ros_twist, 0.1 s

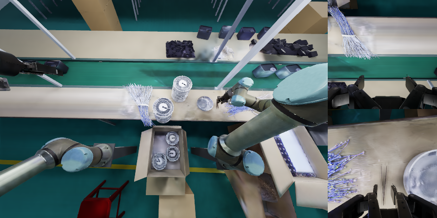R 474 -541 56, 0 0 -100, 11 99 0, 31. L 377 520 534, 48 0 -88, 0 100 0, 88. Camera 83 4 869, 36 0 -93, 2 -100 0

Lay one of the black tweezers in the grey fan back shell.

right_twist: {linear: {x: -0.005, y: 0.000, z: -0.074}, angular: {x: 0.00, y: 0.00, z: 0.00}}
right_gripper: {position: 0.030}
left_twist: {linear: {x: 0.000, y: 0.000, z: 0.000}, angular: {x: 0.00, y: 0.00, z: 0.00}}
left_gripper: {position: 0.088}
